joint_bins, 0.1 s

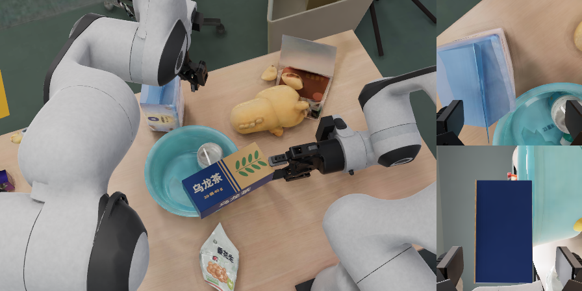R joints -79 37 36 -150 47 106 -120, 301 -201 104, 13 99 -1, -3 0 -100, 73. L joints -18 9 -13 -117 2 129 -39, 511 -53 236, 6 -4 -100, -61 -79 0, 80. Camera -88 71 1219, 39 -15 -91, -35 -94 0

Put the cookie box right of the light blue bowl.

130 128 131 126 132 131 127 218 127 126 126 123 128 129 134 240
